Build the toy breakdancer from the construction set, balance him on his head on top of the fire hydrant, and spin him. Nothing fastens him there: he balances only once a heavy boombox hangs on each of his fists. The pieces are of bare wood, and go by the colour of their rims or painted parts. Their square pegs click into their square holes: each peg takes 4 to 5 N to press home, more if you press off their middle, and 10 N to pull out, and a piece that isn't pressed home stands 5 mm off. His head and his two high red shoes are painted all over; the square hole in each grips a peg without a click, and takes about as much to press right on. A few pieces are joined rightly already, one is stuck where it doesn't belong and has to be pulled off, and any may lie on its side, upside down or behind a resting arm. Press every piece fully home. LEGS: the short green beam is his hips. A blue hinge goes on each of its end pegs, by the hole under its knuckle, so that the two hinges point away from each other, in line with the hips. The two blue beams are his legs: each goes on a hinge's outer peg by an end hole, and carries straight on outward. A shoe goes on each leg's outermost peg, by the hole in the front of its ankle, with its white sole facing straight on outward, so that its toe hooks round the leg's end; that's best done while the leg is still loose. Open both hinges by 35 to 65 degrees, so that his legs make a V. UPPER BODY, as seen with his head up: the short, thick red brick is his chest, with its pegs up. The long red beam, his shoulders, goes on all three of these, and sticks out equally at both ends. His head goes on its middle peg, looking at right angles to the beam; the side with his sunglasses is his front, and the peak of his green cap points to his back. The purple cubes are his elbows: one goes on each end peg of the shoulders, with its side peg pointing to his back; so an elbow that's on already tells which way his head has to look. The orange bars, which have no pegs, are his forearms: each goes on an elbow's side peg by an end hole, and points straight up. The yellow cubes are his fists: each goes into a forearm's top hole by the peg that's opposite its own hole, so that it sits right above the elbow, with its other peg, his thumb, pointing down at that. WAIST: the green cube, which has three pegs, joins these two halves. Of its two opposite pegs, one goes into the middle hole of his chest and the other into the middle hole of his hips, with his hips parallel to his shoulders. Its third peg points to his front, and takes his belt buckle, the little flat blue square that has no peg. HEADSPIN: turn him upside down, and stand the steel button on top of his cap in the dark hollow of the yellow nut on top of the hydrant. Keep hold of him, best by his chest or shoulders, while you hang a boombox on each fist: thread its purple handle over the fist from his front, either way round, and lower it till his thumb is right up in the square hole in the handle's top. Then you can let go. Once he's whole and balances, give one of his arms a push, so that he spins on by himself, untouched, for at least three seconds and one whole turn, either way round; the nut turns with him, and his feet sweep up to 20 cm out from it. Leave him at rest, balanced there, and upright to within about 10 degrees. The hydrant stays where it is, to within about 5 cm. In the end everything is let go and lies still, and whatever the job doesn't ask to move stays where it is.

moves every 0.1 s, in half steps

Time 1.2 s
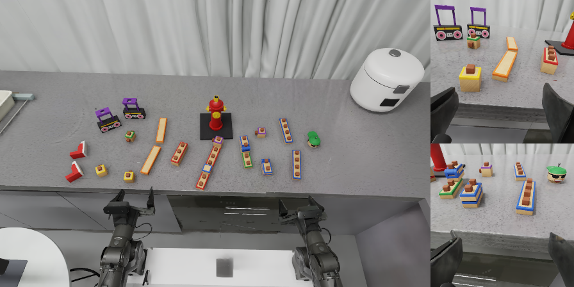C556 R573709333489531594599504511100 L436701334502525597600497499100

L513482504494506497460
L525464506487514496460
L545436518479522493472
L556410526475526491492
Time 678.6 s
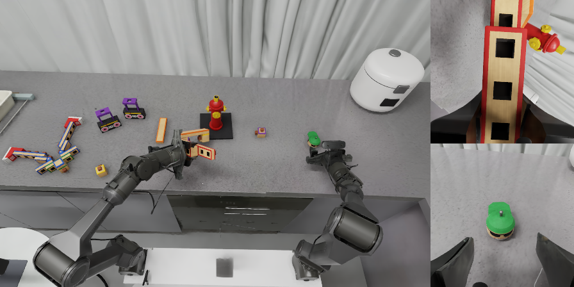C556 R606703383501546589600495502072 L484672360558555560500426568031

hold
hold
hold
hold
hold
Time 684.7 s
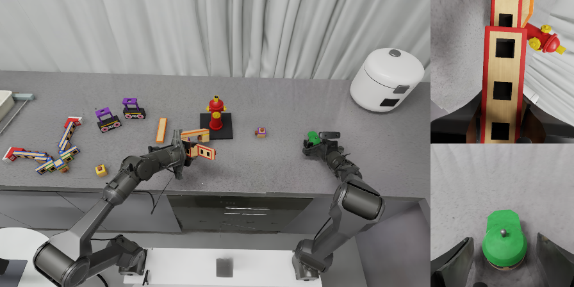C556 R605711396489549586599507509072 L484672360558555560500426568031

R503496500
R503496500
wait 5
R500498500503500500460
R500500500503500500460
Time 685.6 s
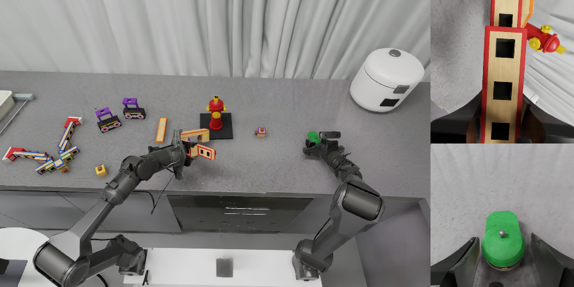C556 R605711397490549586599506508053 L484672360558555560500426568031

R500500500501500501460
R497500500501500501460
R499502499500500503460
R499502499500500503460
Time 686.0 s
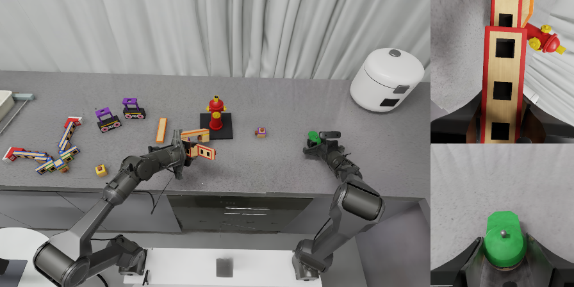C556 R605710397490549587599506509046 L484672360558555560500426568031

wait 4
R499484499 L500490500499498496490
R499468499 L499480499497498491490
R477444500503498506490 L497466500495496483490
R459430501505496511490 L496454499495496477490
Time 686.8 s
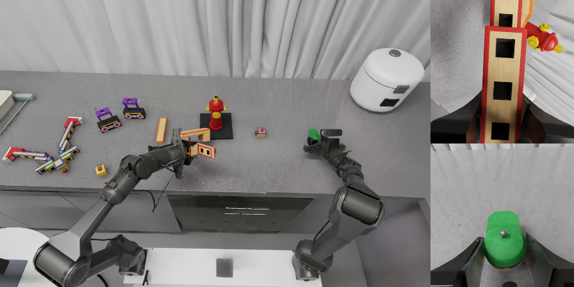C556 R603705396488548587599508509046 L484670360560554560496428569031

R424432501508492523490 L497450497493496476490
R398440501509488533490 L497448494495498474490
R383446496509486538490 L499446490495500474490
R379452489508486543490 L499444487496500473490
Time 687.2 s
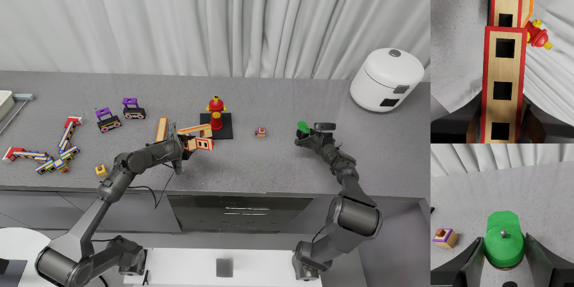C556 R586693396474540588596523518046 L483664361564548560486431571031

R381450484506486544490 L503442486496502473490
R386446482508486545490 L505440485498504472490
R390440478509488547490 L512444483495506472490
R394434474508488548490 L519448479495508472490
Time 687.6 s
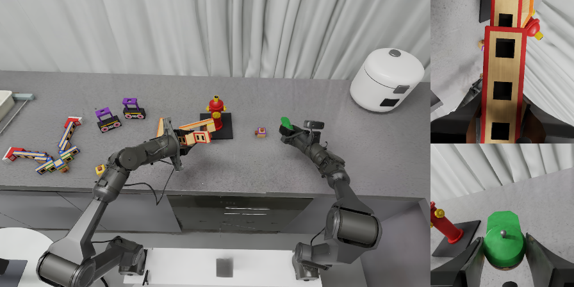C556 R567683393459527587586543527046 L483657361570540560477434571031

R402430470508488548490 L526452478493512473490
R406426469508488548490 L530458477493514473490
R413426464506488550490 L533460477491516473490
R419424462506488550490 L534462478489516472490
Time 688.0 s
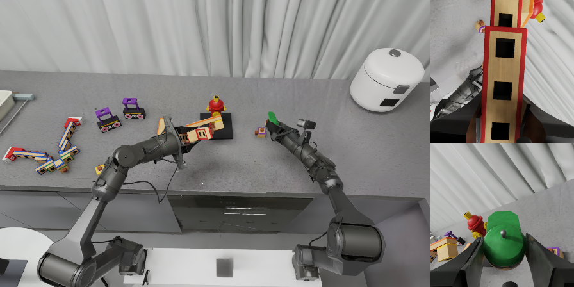C556 R551670387449511585571561535046 L487651359576532556472437573031

R426426458503488550490 L539468479488518473490
R429428455502486548490 L544474480486520474490
R436432451499486548490 L546476478486522474490
R441436451499484548490 L547476474486524474490
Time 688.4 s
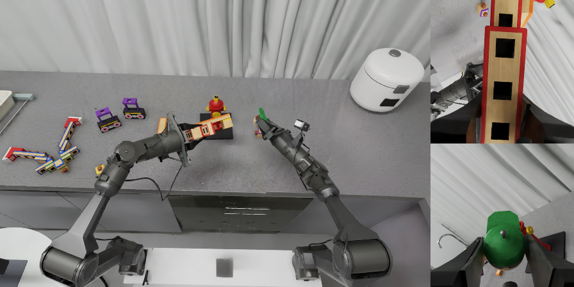C556 R539656379442495581551576541046 L492649359582526551470443577031

R450442448498484547490 L550474468486526474490
R454444450495482547490 L552472467485526473490
R459446445494482545490 L550468466485526473490
R461446446494480545490 L549466464486526471490
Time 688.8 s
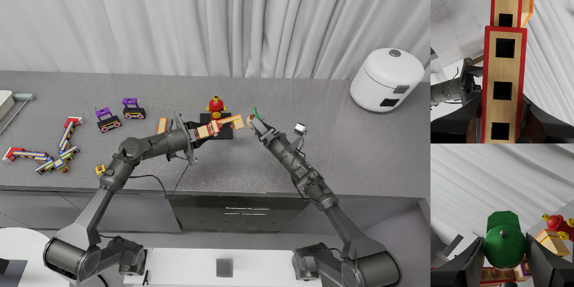C556 R532645369438480576526586543046 L497647359587520545470449581031

R468458453494482539490 L545466463488526473490
R474470461492484532490 L540466461486526474490
R468486475494484520490 L533468462489524477490
R461500485494484511490 L530468462490522479490
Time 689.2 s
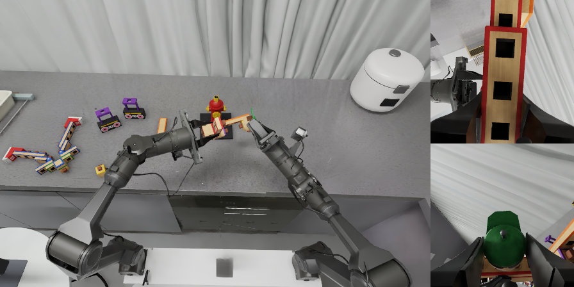C556 R527638362436472572507590542046 L501646359590515541470454584031

R461510494496486504490 L526470461492522480490
R463512499496488501490 L523472461492520483490
R470514507497490500490 L520472464493520484490
R476514509499494499490 L518474464493518484490
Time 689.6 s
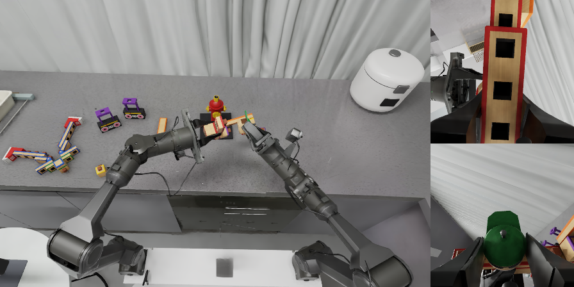C556 R524638360433472569504591540046 L503645359591513539470456584031

R481510510 L518474464493518487490
R483508508 L516476462493518487490
R486506508 L515476463493518487490
R487506510 L515478463493518487490
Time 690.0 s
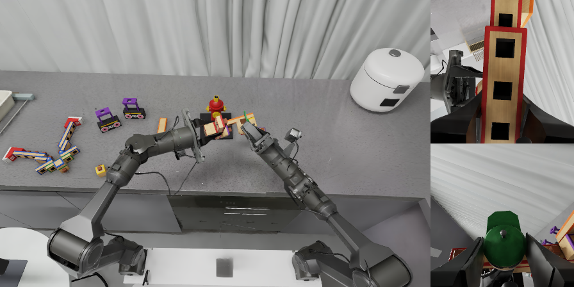C556 R523638360433472569503592540046 L503644359591512539470456584031

R487508510 L515478463493518487490
R487508510 L515478463493518487490
R487508510 L515478463493518487490
R487508510 L513478462493518487490
R487508510 L512480466495516489490
R490504507 L509486475496512493490
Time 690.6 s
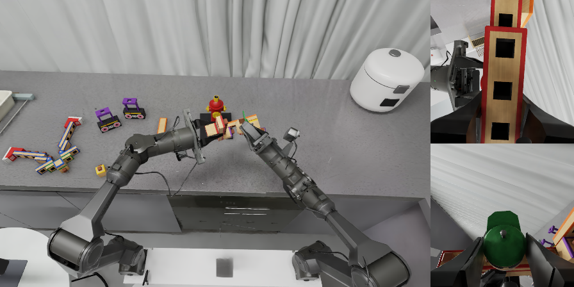C556 R522640361433473569504592540046 L504643357593510536471458586031

R493500501 L506488477497510494490
R494496500 L506488477497510494490
R494498500 L506490480497510494490
R496498501 L507490479497510494490
R496498501 L507490479497510494490
R496498501 L506490480499510496490
R496498499 L505490479499510496490
R497498500 L505490479499510496490
R497498500 L506492480497510497490
R497498500 L506492480499508496490
R494498500 L506492480496508496490
